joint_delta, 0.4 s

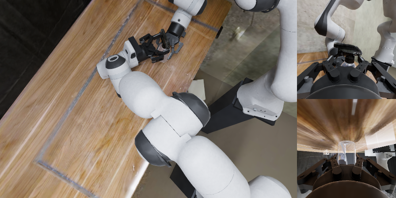R joints -12 38 -11 -119 67 97 -25, 486 -236 51, 3 92 -38, -100 3 0, 56. L joints -17 63 -10 -74 -74 88 86, 496 -249 131, -57 -82 -1, -82 57 9, 85. Camera 324 231 940, 13 -24 -96, -88 -47 0

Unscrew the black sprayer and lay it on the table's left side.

R500500500500500500500460 L501498499497499501500496
